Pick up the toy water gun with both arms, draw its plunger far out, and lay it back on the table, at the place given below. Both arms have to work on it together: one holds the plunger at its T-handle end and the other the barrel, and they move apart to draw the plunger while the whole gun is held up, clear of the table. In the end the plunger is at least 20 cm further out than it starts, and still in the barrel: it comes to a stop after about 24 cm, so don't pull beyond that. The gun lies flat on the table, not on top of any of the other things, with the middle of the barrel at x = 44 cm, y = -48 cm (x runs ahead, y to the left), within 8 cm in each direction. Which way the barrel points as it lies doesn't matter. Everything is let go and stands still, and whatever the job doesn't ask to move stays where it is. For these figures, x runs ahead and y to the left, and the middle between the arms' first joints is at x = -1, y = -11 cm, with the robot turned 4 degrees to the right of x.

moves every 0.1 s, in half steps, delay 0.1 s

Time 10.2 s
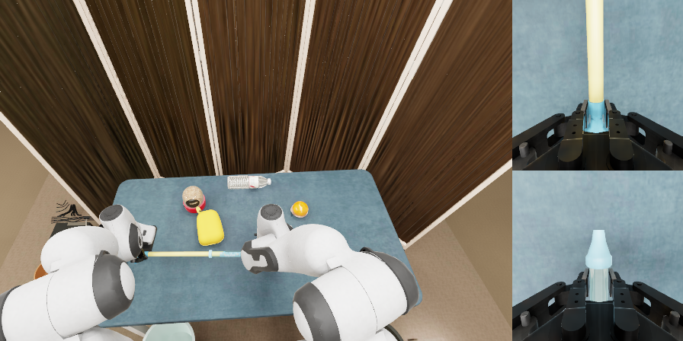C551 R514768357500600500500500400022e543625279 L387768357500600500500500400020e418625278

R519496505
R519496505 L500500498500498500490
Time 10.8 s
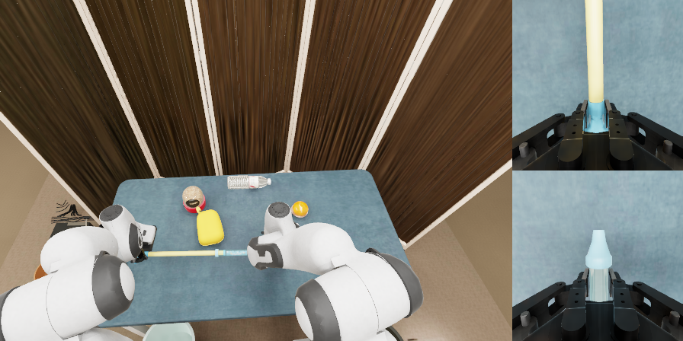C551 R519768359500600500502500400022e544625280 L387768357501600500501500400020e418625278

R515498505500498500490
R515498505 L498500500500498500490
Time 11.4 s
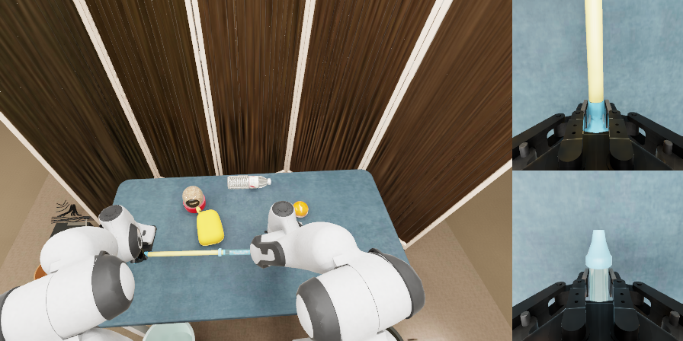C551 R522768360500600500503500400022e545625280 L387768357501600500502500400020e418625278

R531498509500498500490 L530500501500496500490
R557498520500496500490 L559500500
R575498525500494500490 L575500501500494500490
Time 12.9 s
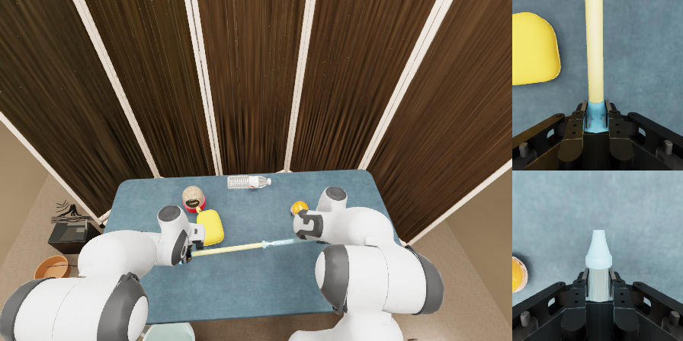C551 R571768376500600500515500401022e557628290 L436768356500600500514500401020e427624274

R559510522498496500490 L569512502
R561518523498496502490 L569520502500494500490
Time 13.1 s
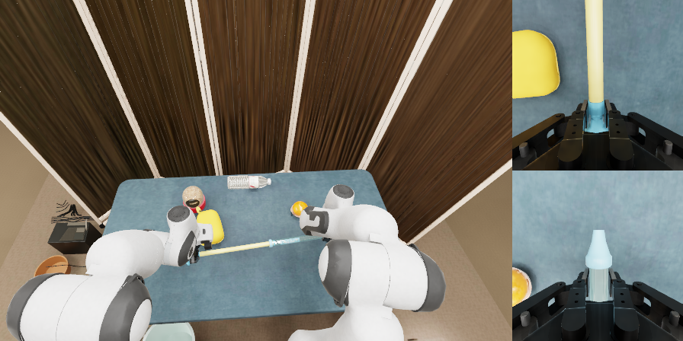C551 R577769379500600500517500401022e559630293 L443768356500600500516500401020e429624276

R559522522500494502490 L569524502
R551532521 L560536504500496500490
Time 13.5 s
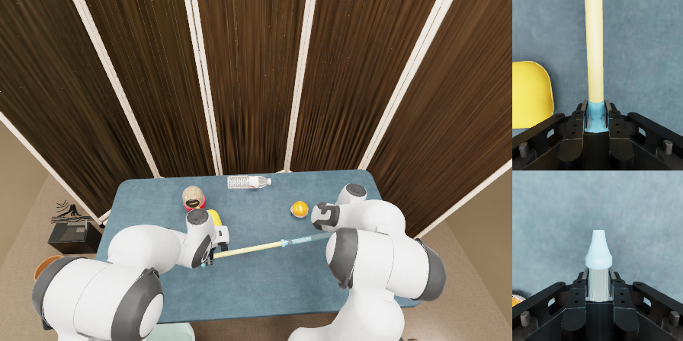C551 R589775382500600499519500402022e565634300 L455775356500600500519500402020e433627283

R509526508 L514530500
R503524505 L510528502
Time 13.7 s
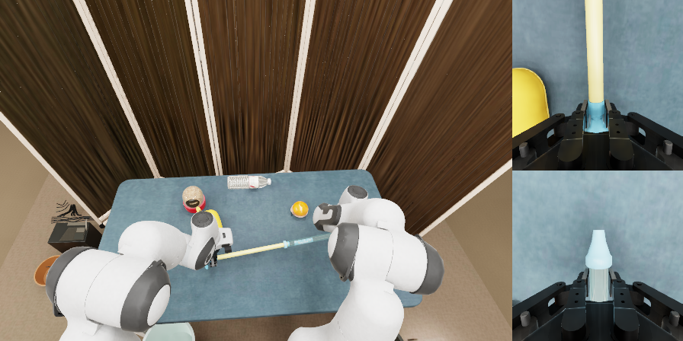C551 R590778383500600499520499402022e566636302 L457777356500600500519500402020e434628286

R506530503 L510534502
R505528505 L510530504
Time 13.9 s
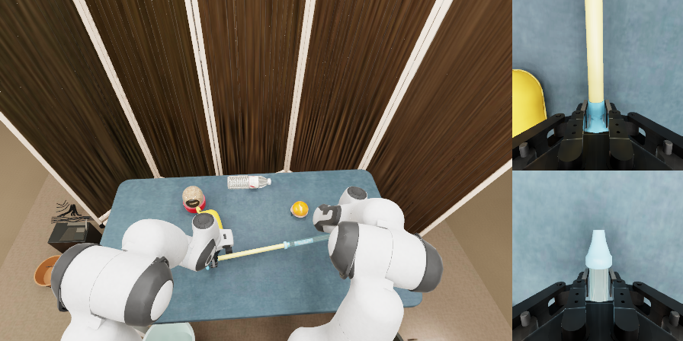C551 R590781383500600499520499402022e567637304 L457780356500600500519500402020e434629289

R503514505 L508518503
R499510504 L504512501
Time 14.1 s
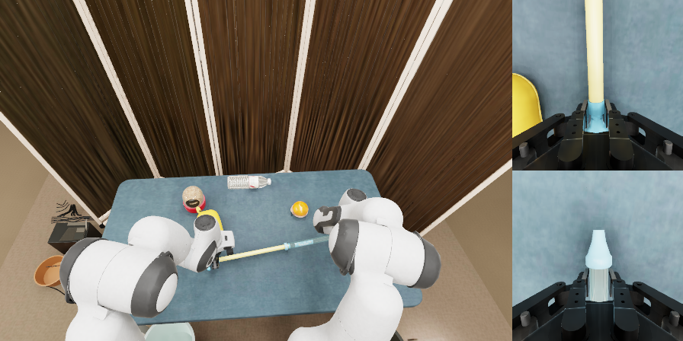C551 R591784383500600499520499402022e568639306 L458784356500600500520500402020e435630292

R498512502 L502514500
R498514502 L502516500
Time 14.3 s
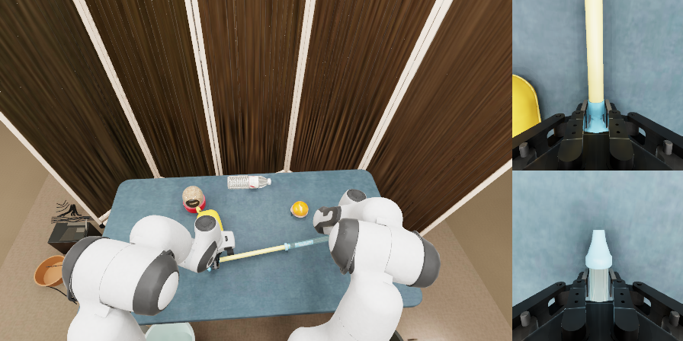C551 R591785383500600499520499402022e568639307 L458784356500600500520500402020e436631293

R497514504 L504516503
R497512504 L504516503
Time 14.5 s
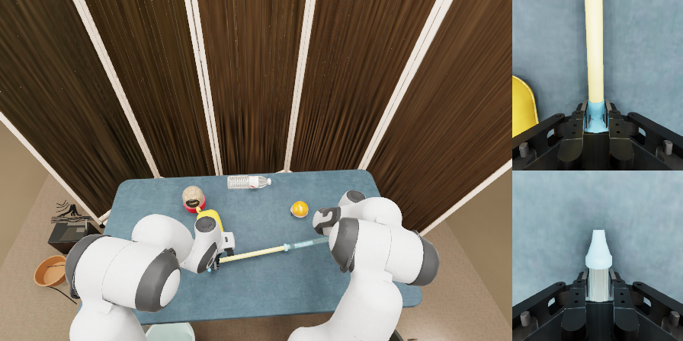C551 R591786383500600499520499402022e568640308 L458786356500600500520500402020e436632294

R497508504 L502510502
L502504500
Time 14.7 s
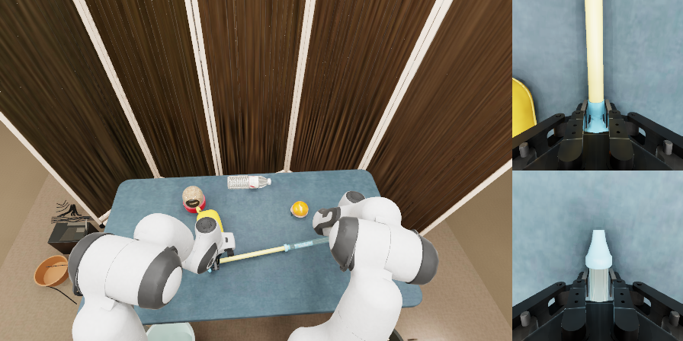C551 R591787383500600499520499402022e569641309 L458787356500600500520500402020e436632296

hold
hold
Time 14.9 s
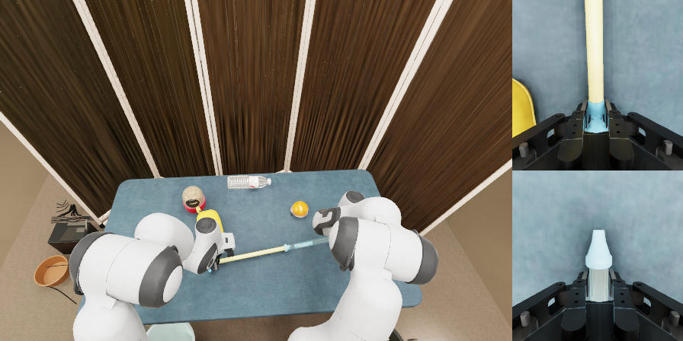C551 R591787384500600499520499402022e569641309 L458788356500600500520500402020e436632296

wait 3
R498500502500500500525 L502500500500498500528
R498500500500500500525 L500498500500500500528
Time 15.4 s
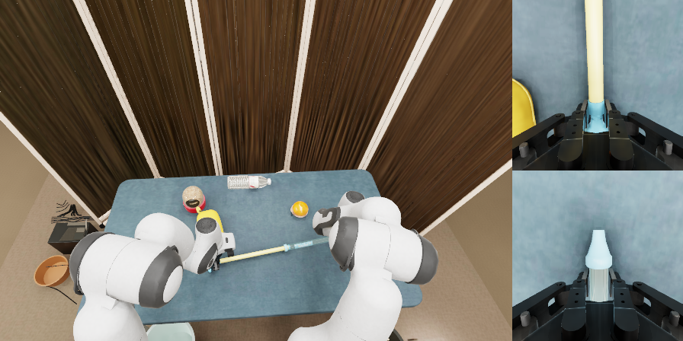C551 R591787384500600499520499402023e569641309 L458788356500600500520500402020e437632296

R498490500500500500525 L500490500500500500528
R502478498500498500517 L498482502500500500519
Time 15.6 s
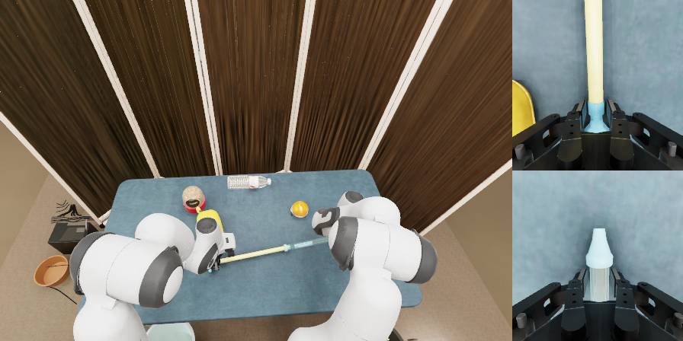C551 R591788384500600499520500402035e569641309 L459787356500600500520500402033e437632295

R502440498500500500530 L498446500500498500532
R501410494500500502522 L498416498500498498523
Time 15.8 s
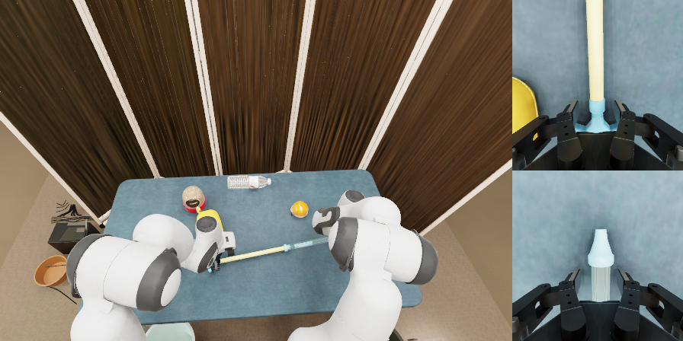C551 R591785384500600500520500402048e568639307 L458784357500600500520500402048e436631292

R499388494500500502536 L499392496500500498537
R497388491498498502527 L497394495498500500528
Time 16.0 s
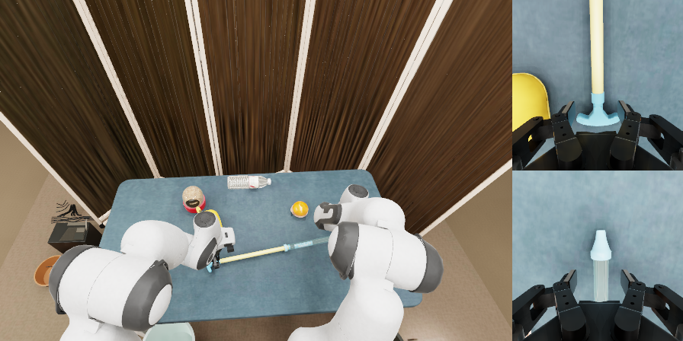C551 R591771385500600500520500402067e565634299 L459771357500600501520501402066e433626281

R497440493498498500518 L498444498498500500519
R499484496500500500509 L500488500498500500509
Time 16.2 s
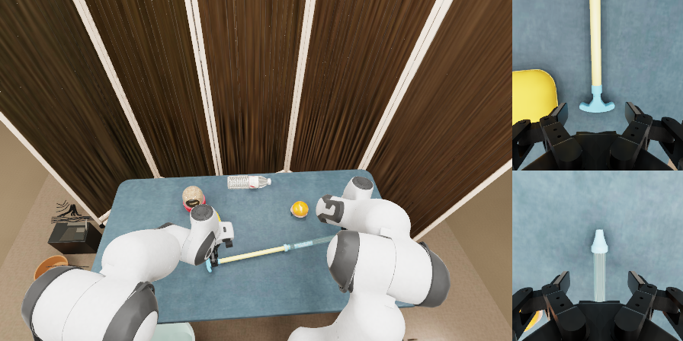C551 R591762384500600500520500402084e563631295 L458762357500600500520500402084e431624274

R501512496 L500516500
R502504498 L500506502
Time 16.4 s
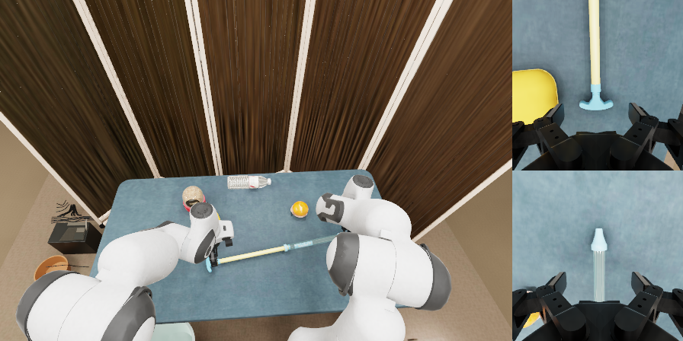C551 R591764384500600500520500402085e563631294 L458764356500600499520499402085e431624273

R500492498 L499496504
R501492496
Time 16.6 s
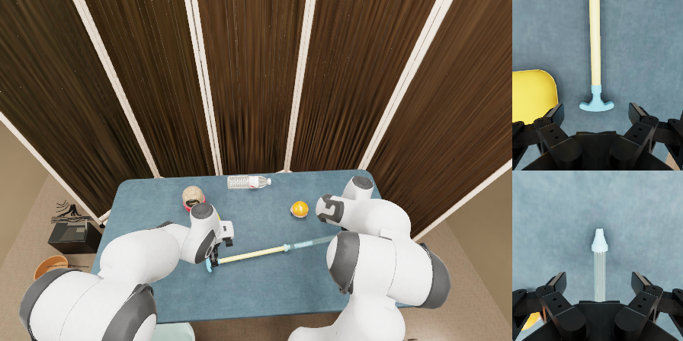C551 R591764384500600500520500402085e563631295 L458764357500600500520500402085e431624274

R501498496
hold
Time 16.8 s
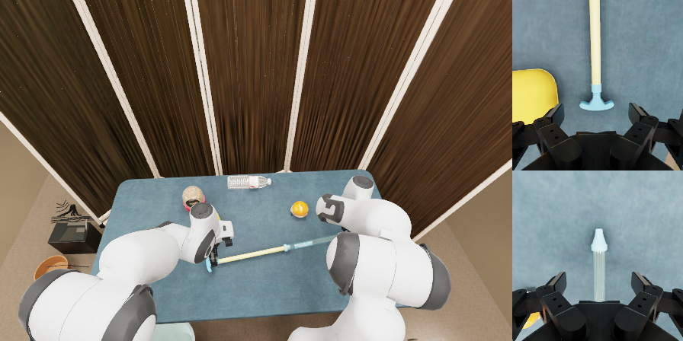C551 R591764384500600500520500402085e563631294 L458764356500600500520500402085e431624273

hold
hold
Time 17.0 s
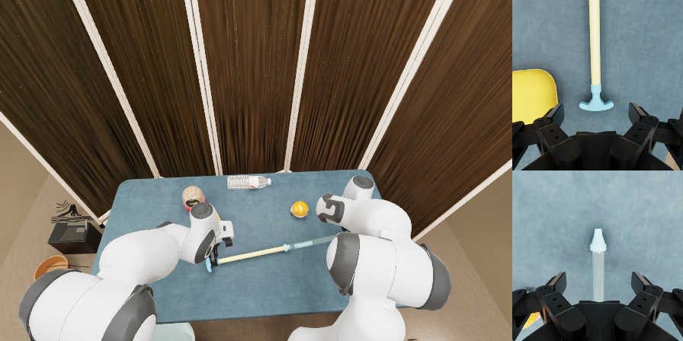C551 R591764384500600500520500402085e563631294 L458764356500600500520500402085e431624274

hold
hold
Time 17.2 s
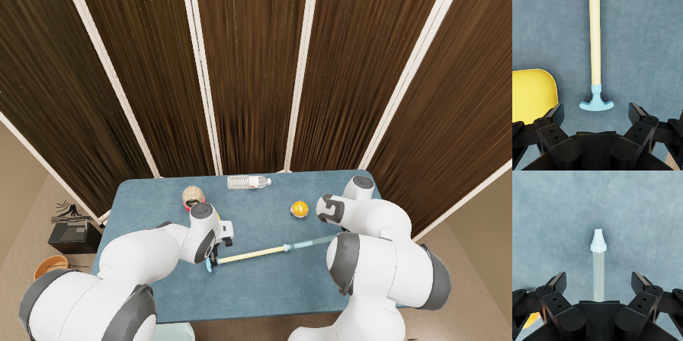C551 R591764384500600500520500402085e563631294 L458764356500600500520500402085e431624274

hold
hold
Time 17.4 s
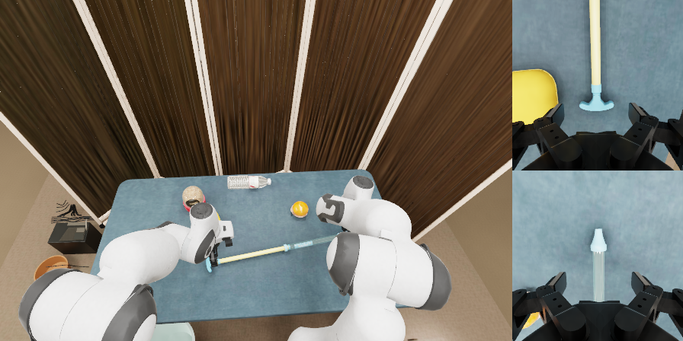C551 R591764384500600500520500402085e563631294 L458764356500600500520500402085e431624274

hold
hold
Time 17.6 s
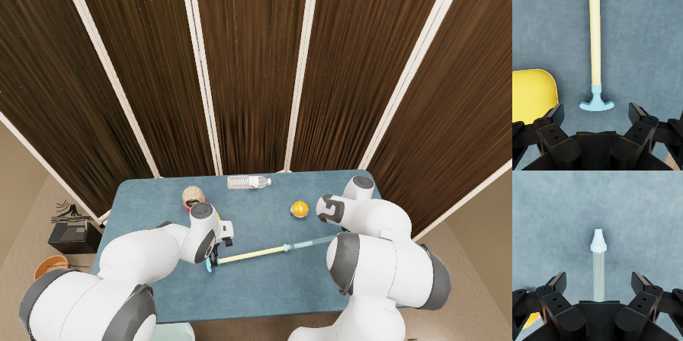C551 R591764384500600500520500402085e563631294 L458764356500600500520500402085e431624274

hold
hold
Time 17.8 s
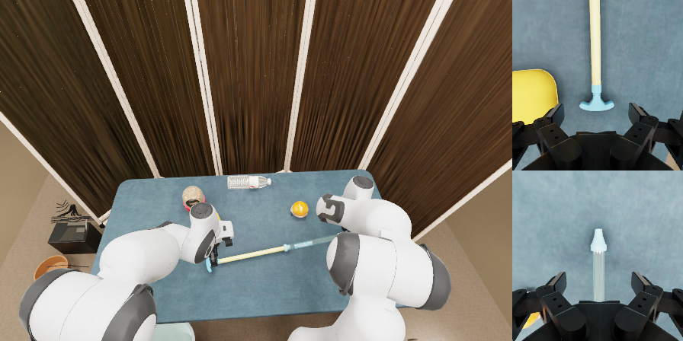C551 R591764384500600500520500402085e563631294 L458764357500600500520500402085e431624274

hold
hold
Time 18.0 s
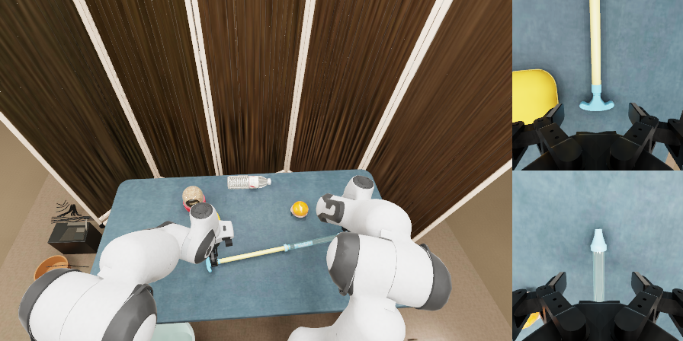C551 R591764384500600500520500402085e563631294 L458764357500600500520500402085e431624274

done
